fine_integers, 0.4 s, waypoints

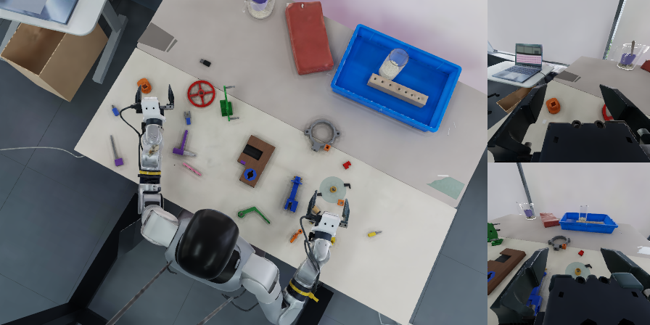R 268 -246 150, 97 14 -18, 14 -99 1, 82. L 370 366 125, 89 44 -12, 44 -90 -2, 82. Camera 49 -72 1468, 16 7 -98, 40 -91 0
26835,-24598,15015,-23392,-1818,-19610,8220,37009,36550,12514,-20906,-4602,-18404,8220

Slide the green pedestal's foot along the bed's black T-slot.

26836,-24589,15026,-23379,-1836,-19625,8220,44227,22126,17659,-20947,-5810,-20089,8220
